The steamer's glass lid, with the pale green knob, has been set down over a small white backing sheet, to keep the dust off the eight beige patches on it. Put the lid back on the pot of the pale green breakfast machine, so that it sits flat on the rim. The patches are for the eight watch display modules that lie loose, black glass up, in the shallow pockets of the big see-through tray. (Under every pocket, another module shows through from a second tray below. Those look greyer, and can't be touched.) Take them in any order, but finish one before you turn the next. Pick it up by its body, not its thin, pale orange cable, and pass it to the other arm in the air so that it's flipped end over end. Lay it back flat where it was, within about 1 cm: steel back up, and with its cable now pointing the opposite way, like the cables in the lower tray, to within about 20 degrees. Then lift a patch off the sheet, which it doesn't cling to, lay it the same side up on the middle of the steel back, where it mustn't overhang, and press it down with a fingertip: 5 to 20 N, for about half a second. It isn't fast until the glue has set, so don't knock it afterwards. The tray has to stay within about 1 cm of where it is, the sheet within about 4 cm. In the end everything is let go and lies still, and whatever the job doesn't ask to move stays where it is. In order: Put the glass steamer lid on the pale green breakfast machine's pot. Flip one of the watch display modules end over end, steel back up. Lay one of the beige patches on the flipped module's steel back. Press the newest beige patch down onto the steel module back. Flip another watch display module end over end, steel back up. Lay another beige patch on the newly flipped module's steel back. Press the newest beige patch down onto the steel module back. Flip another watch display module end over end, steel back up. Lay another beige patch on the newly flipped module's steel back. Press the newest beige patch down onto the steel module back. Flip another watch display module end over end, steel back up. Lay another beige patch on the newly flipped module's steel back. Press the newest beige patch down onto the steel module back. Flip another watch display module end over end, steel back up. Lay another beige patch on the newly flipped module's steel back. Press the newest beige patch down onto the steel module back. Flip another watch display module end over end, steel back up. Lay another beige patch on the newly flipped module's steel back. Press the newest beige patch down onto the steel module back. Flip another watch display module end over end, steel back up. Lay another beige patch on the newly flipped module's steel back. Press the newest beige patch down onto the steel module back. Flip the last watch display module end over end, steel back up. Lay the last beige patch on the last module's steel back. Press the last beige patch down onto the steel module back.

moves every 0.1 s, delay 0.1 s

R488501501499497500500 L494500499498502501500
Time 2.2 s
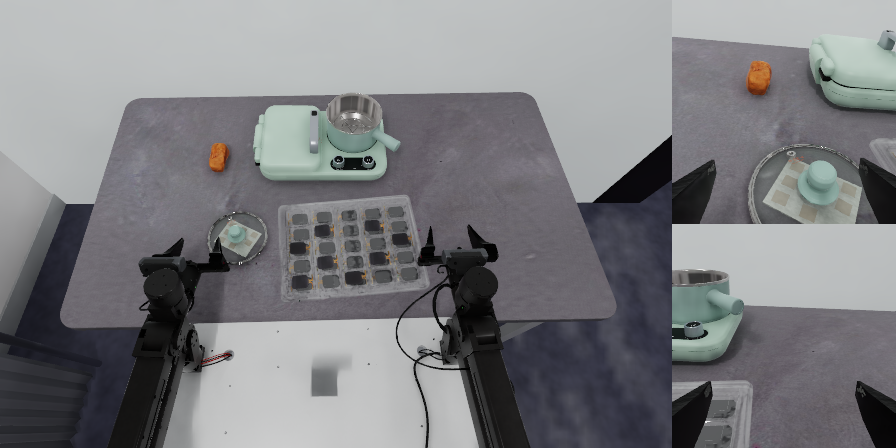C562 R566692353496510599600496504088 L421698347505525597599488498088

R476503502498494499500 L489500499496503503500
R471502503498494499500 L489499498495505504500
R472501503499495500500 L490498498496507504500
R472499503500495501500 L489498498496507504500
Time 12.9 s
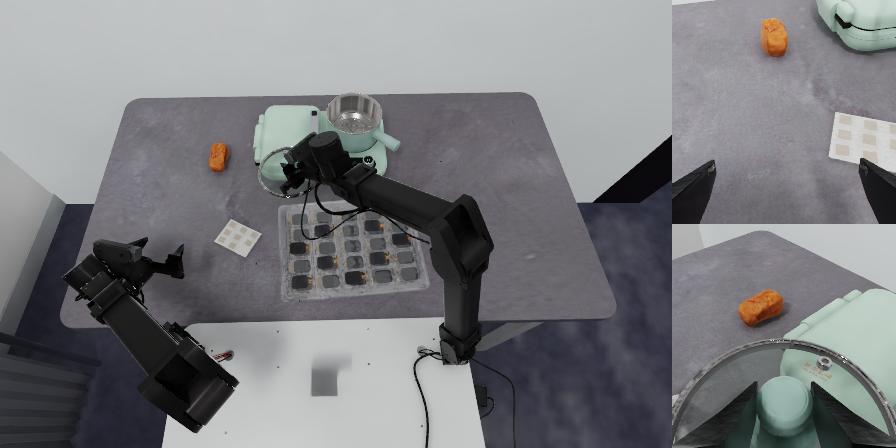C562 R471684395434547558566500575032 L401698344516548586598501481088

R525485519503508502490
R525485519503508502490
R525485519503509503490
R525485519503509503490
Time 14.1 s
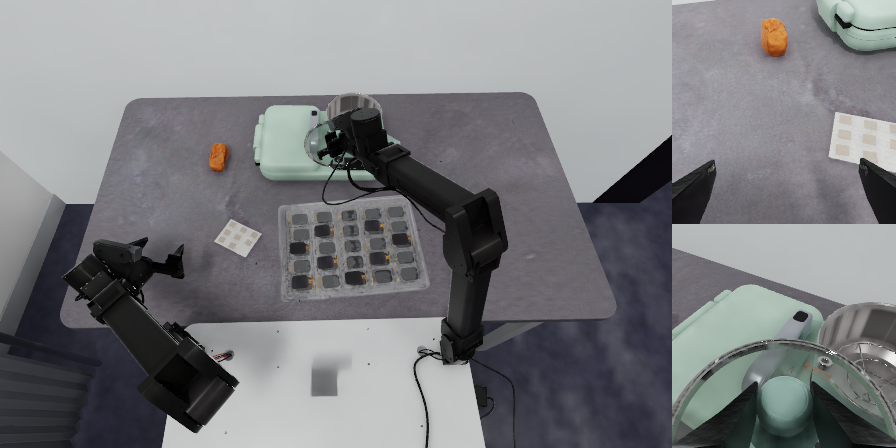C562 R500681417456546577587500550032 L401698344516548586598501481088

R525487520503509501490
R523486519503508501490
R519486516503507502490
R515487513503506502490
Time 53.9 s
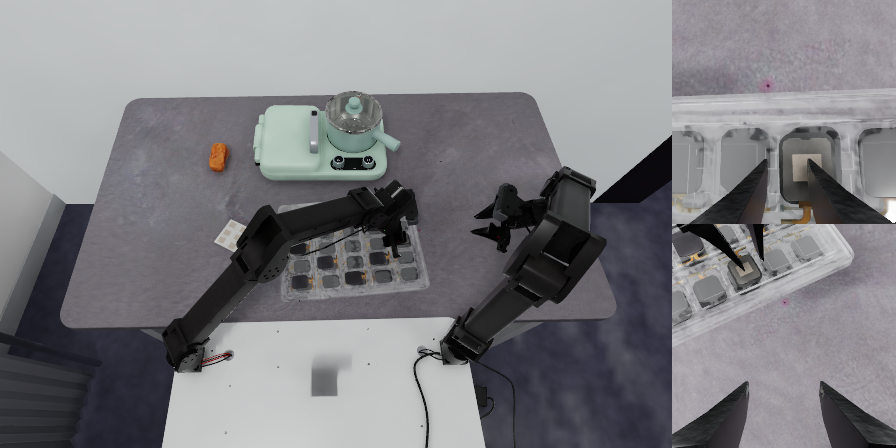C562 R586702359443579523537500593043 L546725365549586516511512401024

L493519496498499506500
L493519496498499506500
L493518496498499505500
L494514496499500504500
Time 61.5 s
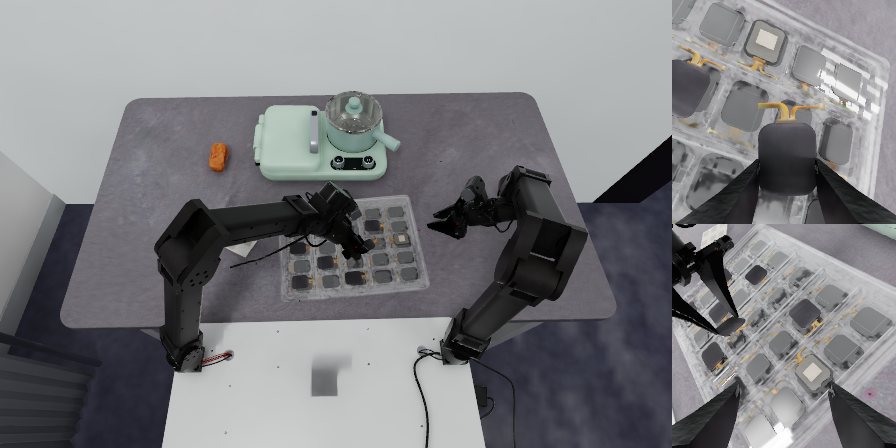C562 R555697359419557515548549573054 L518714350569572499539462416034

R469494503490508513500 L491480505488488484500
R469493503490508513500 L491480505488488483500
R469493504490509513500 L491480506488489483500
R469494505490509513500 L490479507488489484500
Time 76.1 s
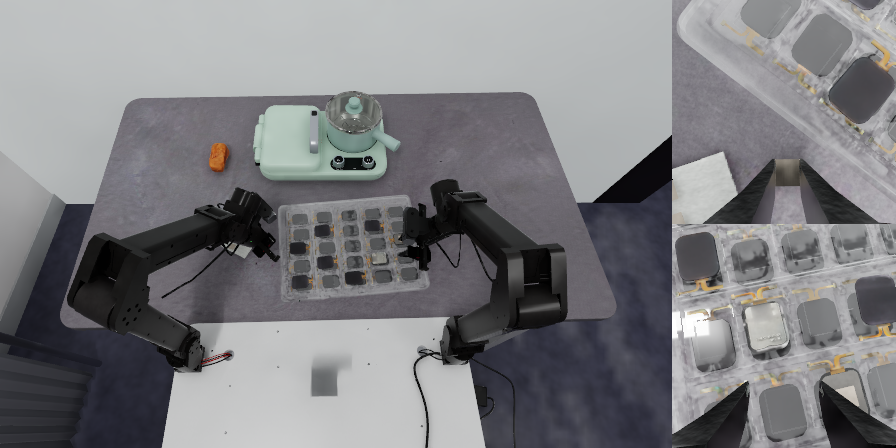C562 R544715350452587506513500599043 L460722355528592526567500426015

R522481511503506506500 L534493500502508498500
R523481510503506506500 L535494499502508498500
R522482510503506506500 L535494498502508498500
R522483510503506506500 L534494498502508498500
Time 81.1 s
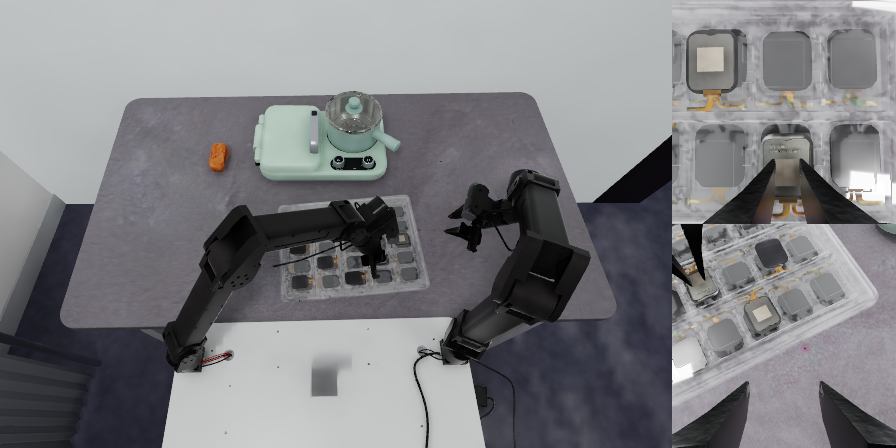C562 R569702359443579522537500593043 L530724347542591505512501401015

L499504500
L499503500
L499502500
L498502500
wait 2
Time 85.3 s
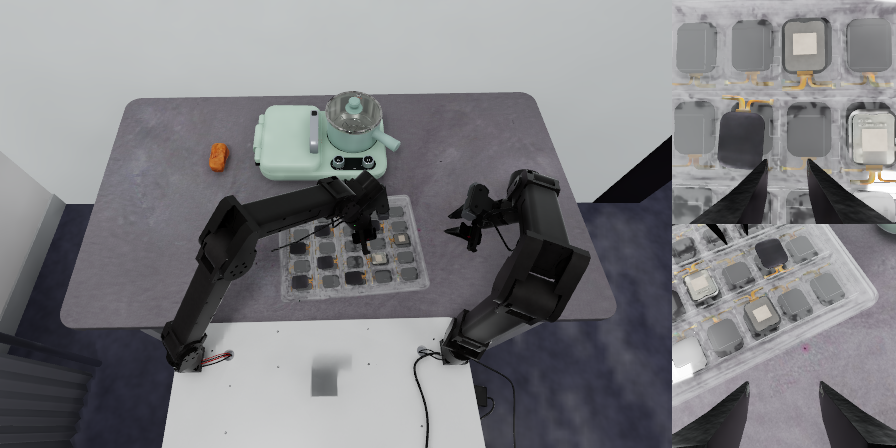C562 R569702359443579522537500593043 L523719364540591510512506401024

L494502510
L497501506
L498500505497501499500
L496501507497501499500
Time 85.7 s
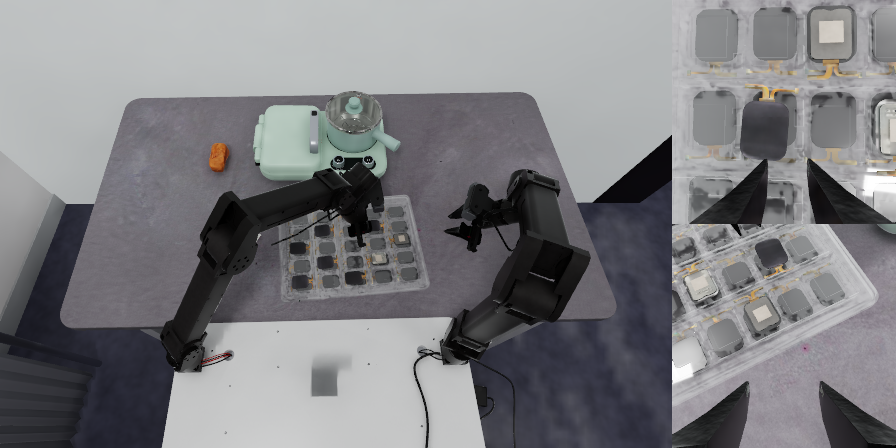C562 R569702359443579522537500593043 L521720368540591509513504401024

L495501508
L497501506
L498501505497500499500
L498501505497500499500
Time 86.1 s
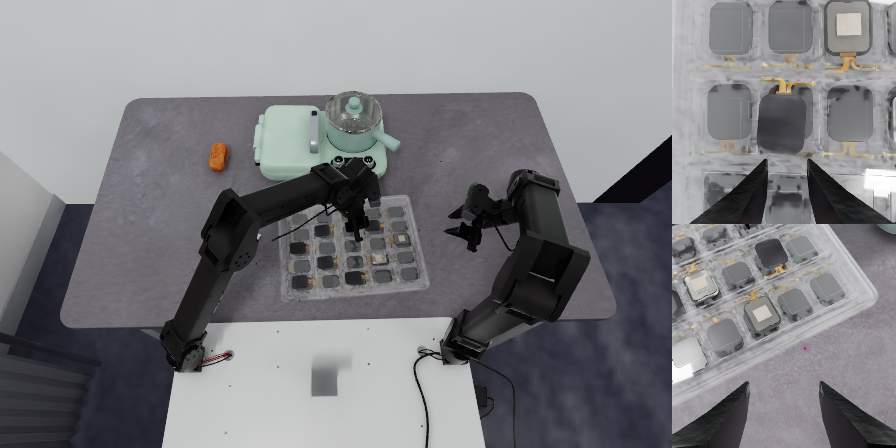C562 R569702359443579522537500593043 L520720371540591507513502401024

L498501503
hold
hold
hold
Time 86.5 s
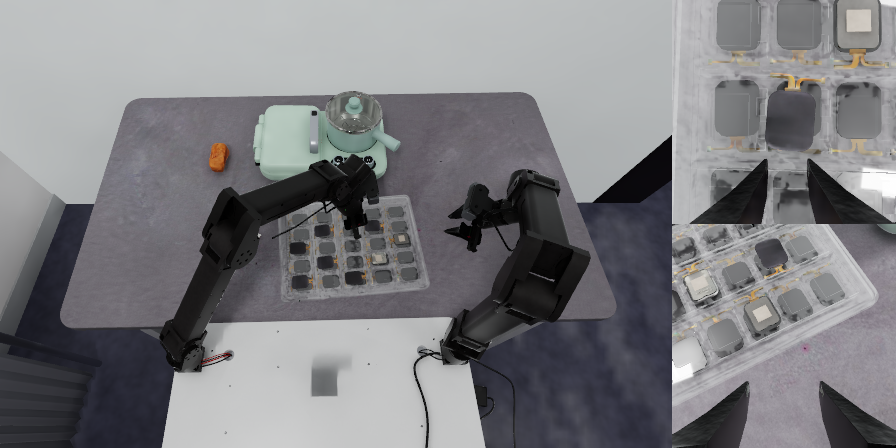C562 R569702359443579522537500593043 L519721372540591506513501401024

hold
hold
hold
hold
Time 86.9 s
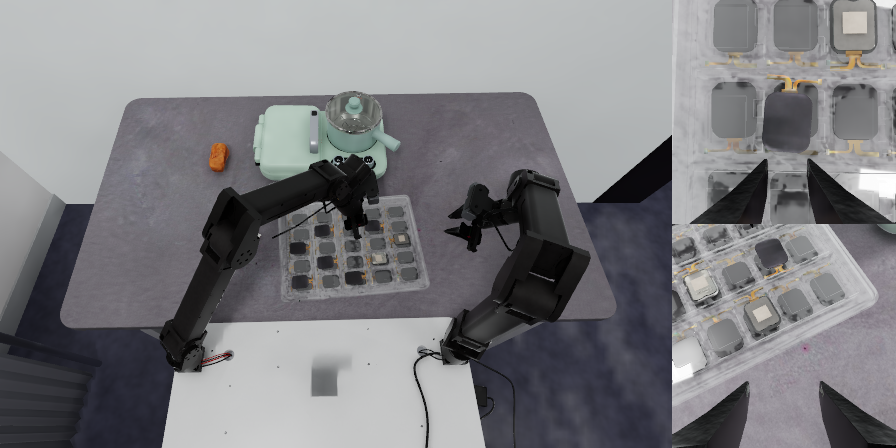C562 R569702359443579522537500593043 L519721371541591506513500401024

L506504501500503500519
L510507501500505500519
L511510500500506501511
L510508498500505501500
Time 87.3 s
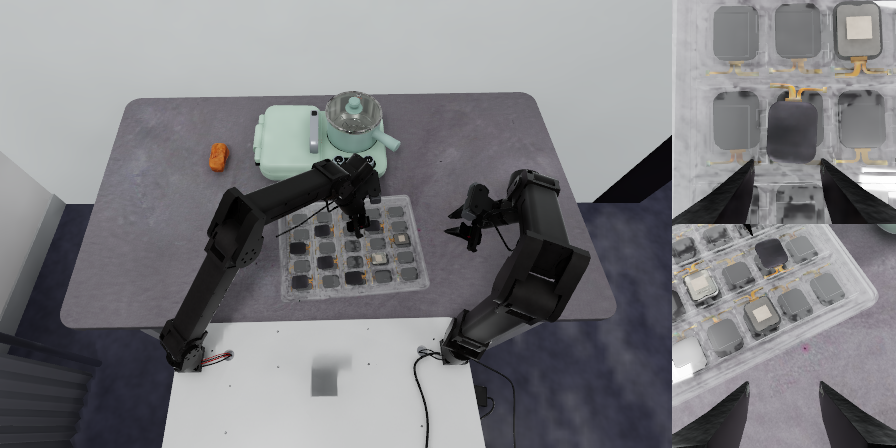C562 R569702359443579522537500593043 L522723373541591504509500400042

L507504497500504500500
L504504497
L504506498
L504508499
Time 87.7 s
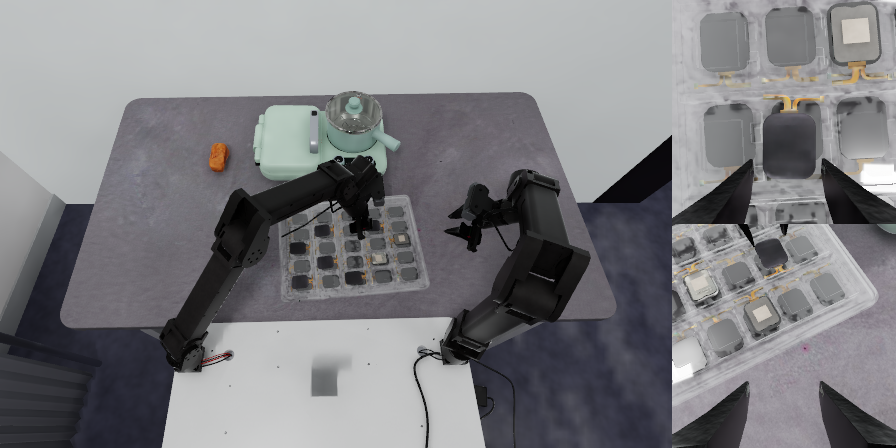C562 R569702359443579522537500593043 L523725372541591502506500400042

L505508499
L505506499500501499500
L503504499
L502501499
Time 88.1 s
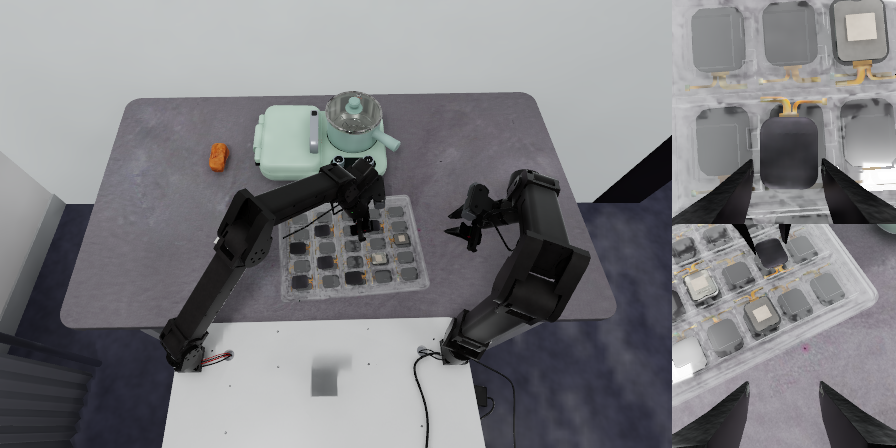C562 R569702359443579522537500593043 L524727372541591502505500400042

L502500500
hold
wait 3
R500500500500500500512 L501500499500501500485
R500500500500500500512 L501500499500501500485
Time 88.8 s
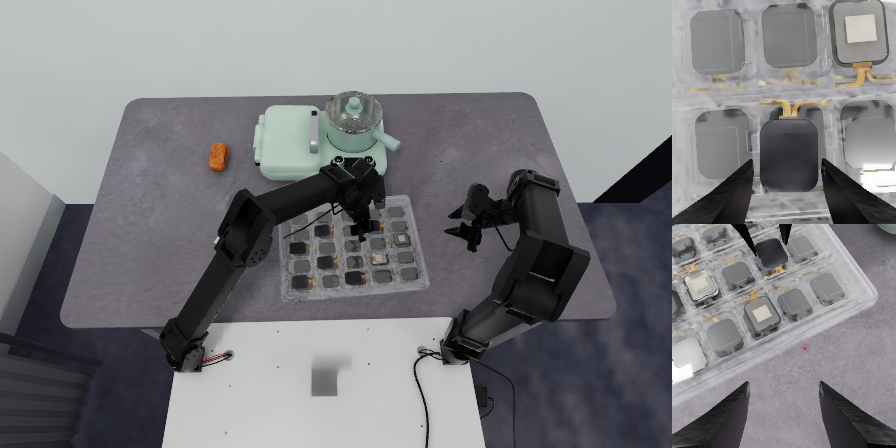C562 R569702359443579522537500593047 L524727372541591502504500400037

R500500500500500500507 L501500499500500500491
L500501499500500501494
L500500499500500500494
L499500500500500500494
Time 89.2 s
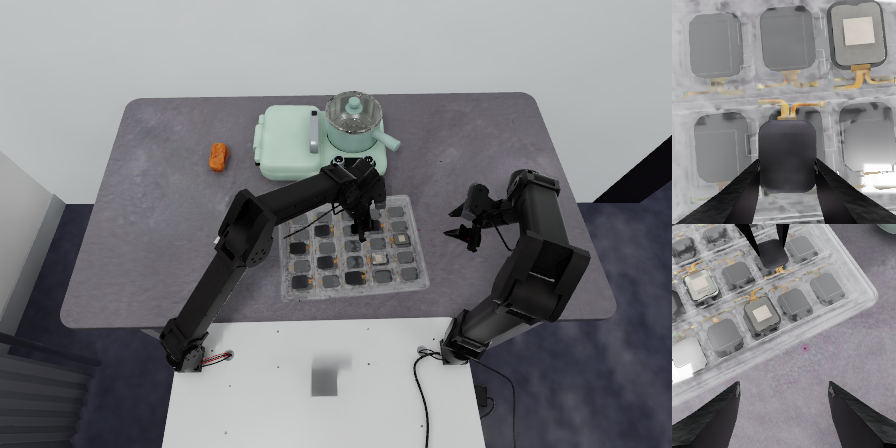C562 R569702359443579522537500593054 L525727372541591502504500400034

R490498500496503505500 L499497500500500500504
R481497501492506510500 L498493501
R475495501490508513500 L496484500495495496500
R474495500489508514500 L495474499490490491500
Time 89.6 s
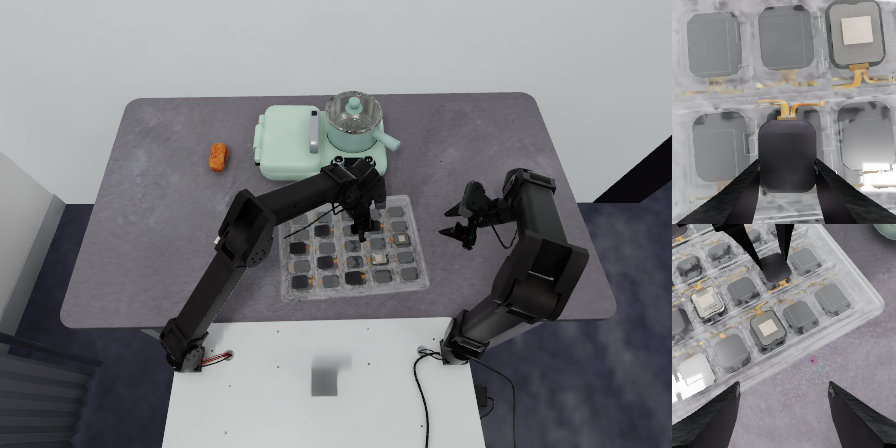C562 R564700359438576520541509591054 L524726371542591500505498400034

R473495500488508514500 L492473499488487487500
R473497500488509514500 L490479498487486486500
R474497500488509514500 L490484497487487486500
R475496501488509514500 L491483497487487485500
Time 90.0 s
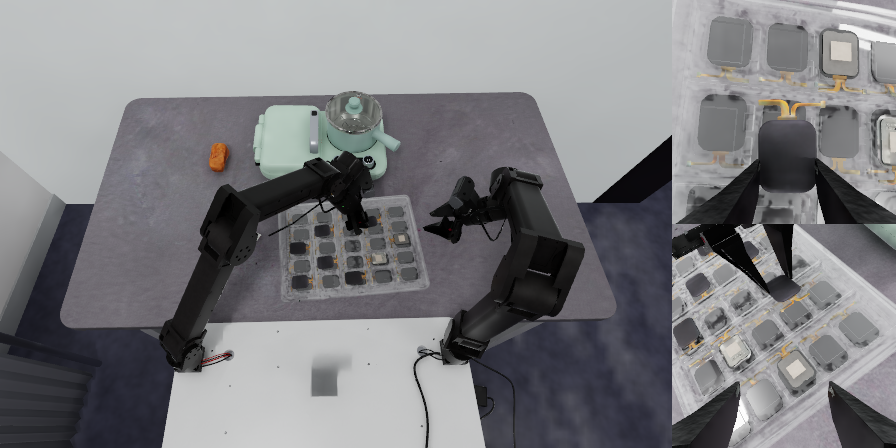C562 R554699359428567517546529584054 L520719370556583494520480404034

R474495502488508514500 L491481498488487485500
R474496502488508514500 L491480498488486485500
R475496502489508513500 L491481498488486485500
R475496502489509513500 L491481499488487485500
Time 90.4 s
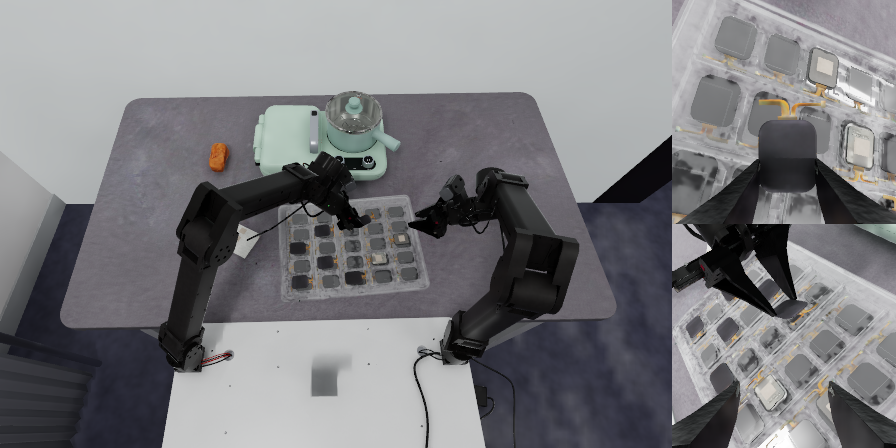C562 R544697359419557515548549573054 L516714367570571493531460414034

R475495503489509513500 L490481499488487485500
R475494503489509513500 L490480499488486485500
R476494504490508513500 L490480499488486485500
R476494504490508513500 L490479500489487485500
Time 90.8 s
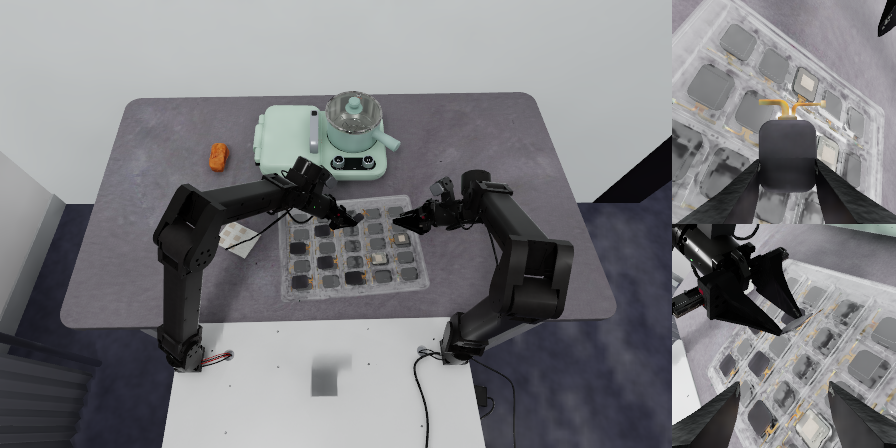C562 R535695359413547516546564562054 L512710366581558495536444426034

R476494505490508513500 L489479500489487485500
R475494505490509513500 L489479500489486485500
R476493506490509513500 L489479500488486485500
R476492507490509513500 L489479501488486485500
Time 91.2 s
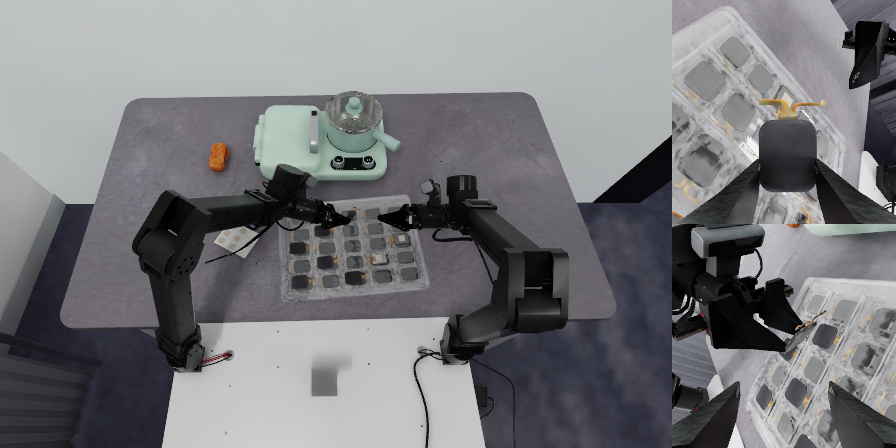C562 R525694359408535519540579546054 L507705364590543502537427443034

R476491507490509513500 L489478501489487485500
R476491507491509513500 L488478500489487485500
R477491509491510513500 L488478500489486485500
R477492509491511513500 L487478501489486485500
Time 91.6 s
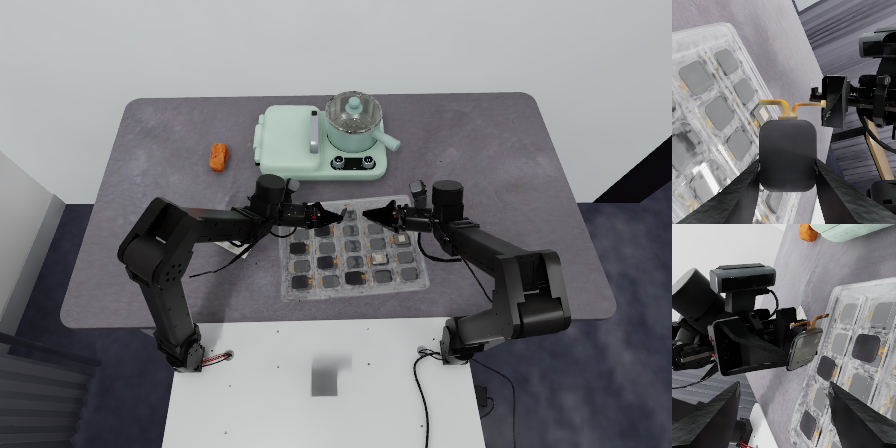C562 R514691359405522523528592528054 L502699362596526513529411464034

R478491509491511513500 L487478502489485486500
R478490509492511513500 L486478502489485486500
R478491508492511513500 L486479502489485485500
R478491507491511513500 L486479502489484485500
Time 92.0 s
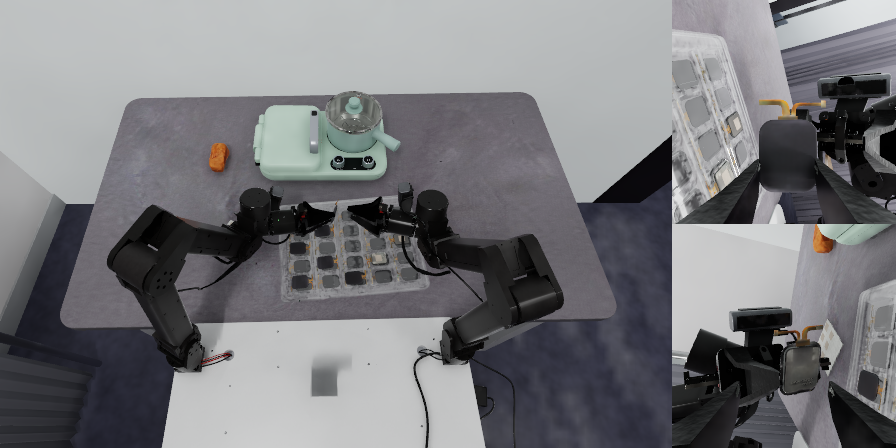C562 R505690360405511531516598513054 L498694360596514525518403483034

R481491507492510512500 L487480502490486487500
R484492507493509511500 L488481501492488488500
R489494506495508509500 L490485501494490490500
R492495505497507507500 L492487501495491492500
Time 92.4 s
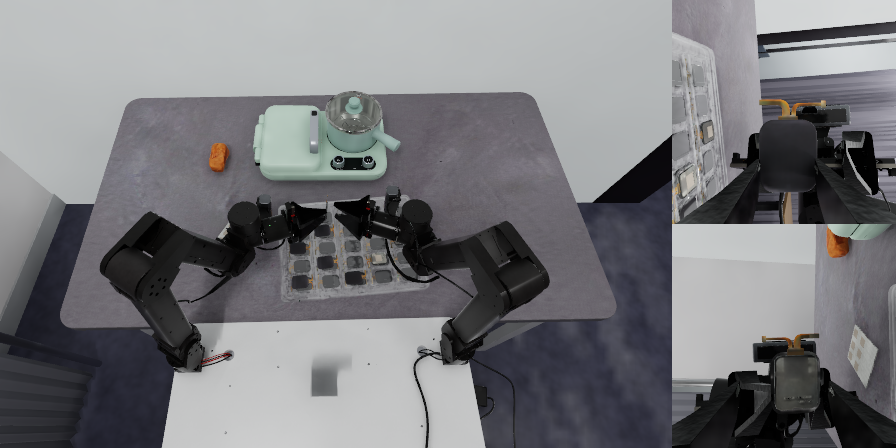C562 R497688361407503537504600500054 L494690359593505537506400498034

R494496505499505505500 L494488502498494494500
R493497505500504502500 L496491502499495496500
R493497506501503501500 L497493502500497498500
R494498506502503501500 L497494502501497498500
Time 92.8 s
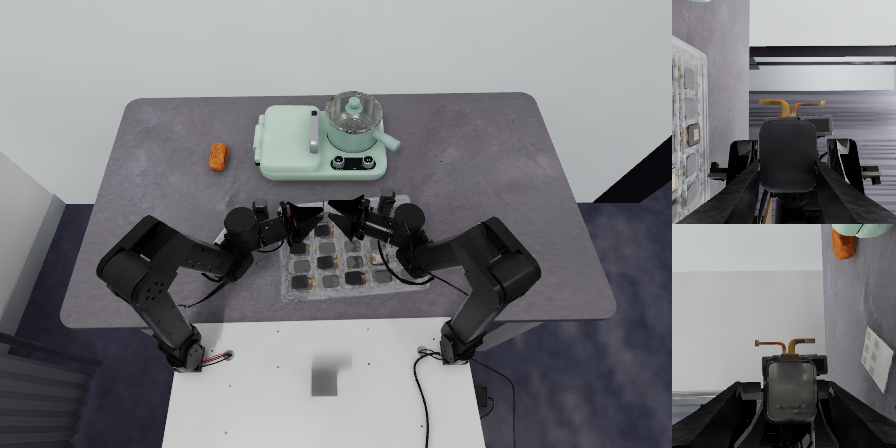C562 R494687362408501539500600498054 L493688359591502541502400502034

R496500505 L498496502
R496498505 L498496502
R495497505 L498496501
R496497505 L498497501
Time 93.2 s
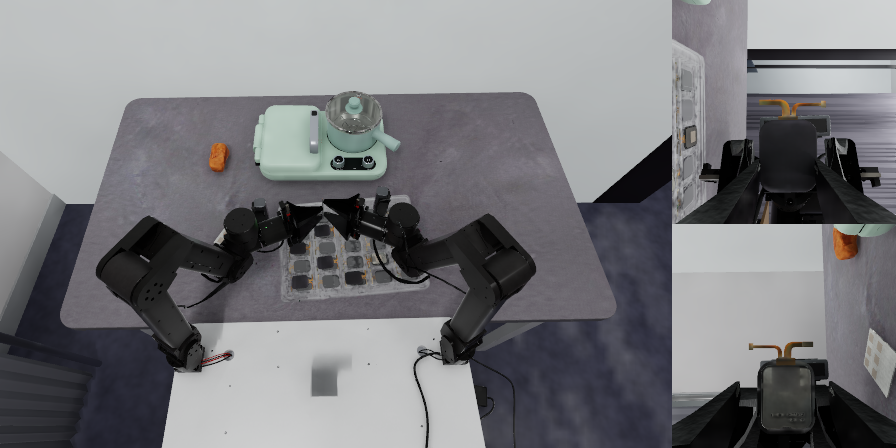C562 R492687362408501540500600498054 L492688360590502543501400502034

R499498504 L499497501
R501498504
R501499503
R501499503
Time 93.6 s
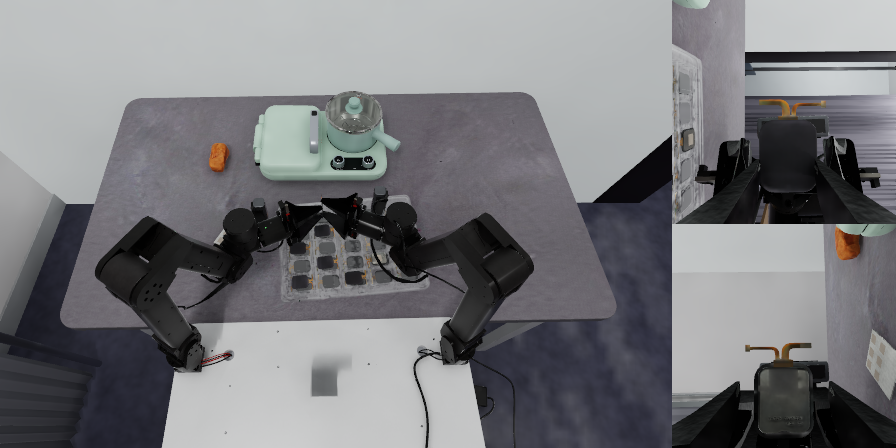C562 R491687362408501540500600498054 L492687360590501543501400501034

R501499503
R501498502
hold
hold
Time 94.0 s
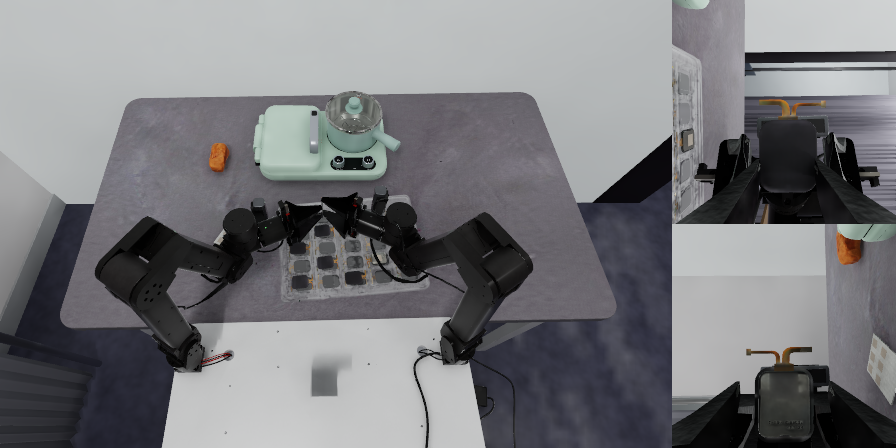C562 R491687363409500542500600499054 L492687360590501543501400501034

hold
hold
hold
R500500500500500500473
R500500500500500500473
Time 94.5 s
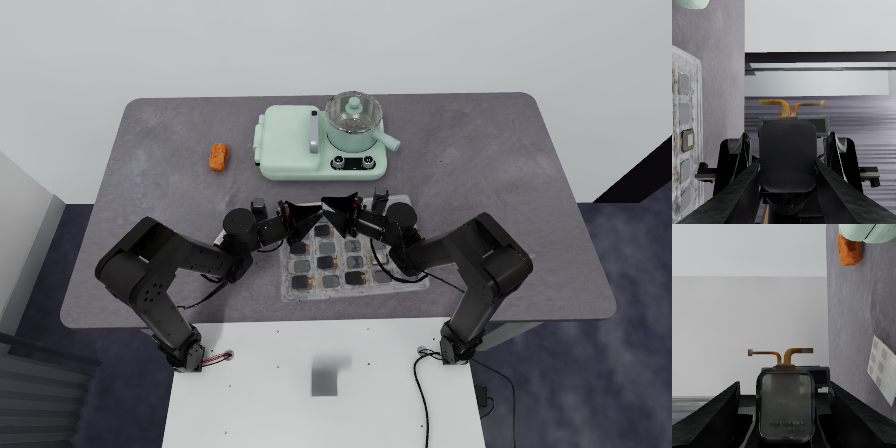C562 R491687363409500542500600500043 L492687360590501543501400501034

R500500500500500500484
R500500500500500500494
R500500500500500500494
R500500500500500500494
R500500500500500500504
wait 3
L500501500500500501514
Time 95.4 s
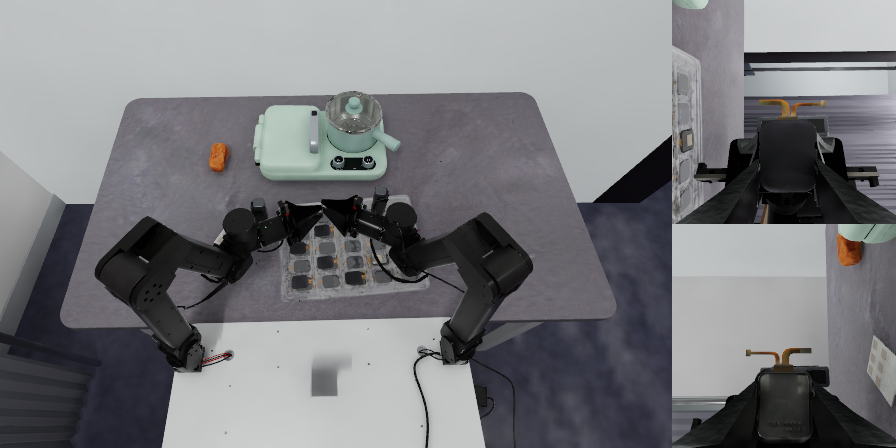C562 R491687363409500542500600499033 L492687360590501543500400501034

L500500500500500501512
L500500500500500500508
hold
hold
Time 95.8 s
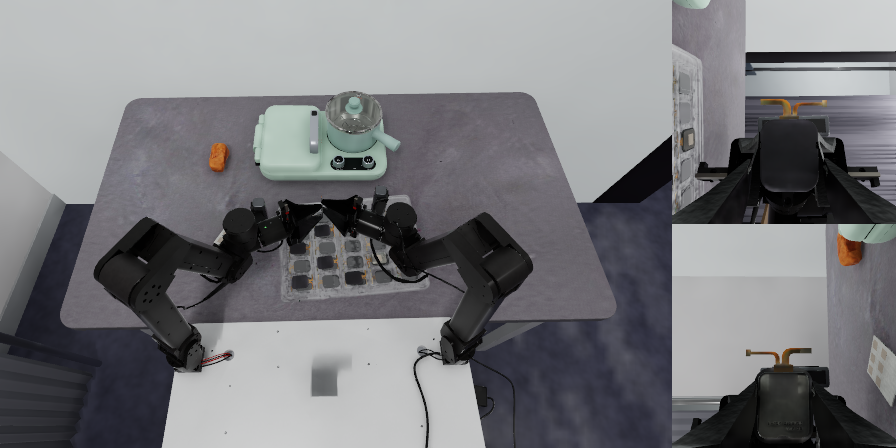C562 R491687363409500542500600499033 L492687360590501543501400501044

hold
L489501497500501501500
L478502494501501502500
R506504501505495495500 L474507494502503508500
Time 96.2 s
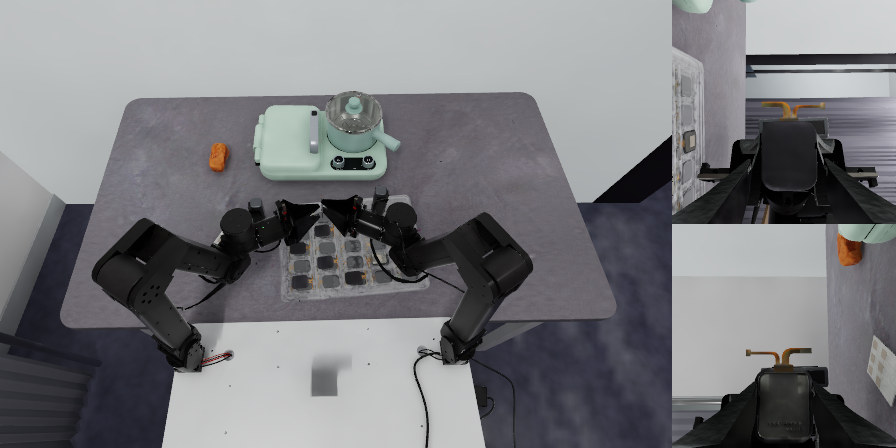C562 R491687363409500542500600499033 L488687360590501545501400500044

R511509502510490491500 L476512496503504514500
R514512501512486488500 L477517498504506518500
R512514499512485487500 L479521499504506520500
R513514499513485487500 L479520500505507521500
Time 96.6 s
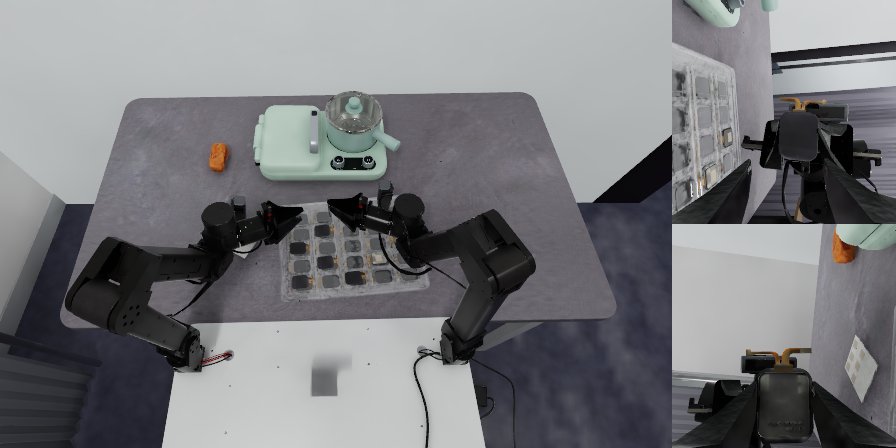C562 R496690365405506530511598514033 L478691359590517541521402495044

R513515500513486487500 L479520499505507521500
R514515500513486487500 L478519499505507521500
R514515499513485487500 L478519498504507520500
R515514499513485487500 L478518499505506520500
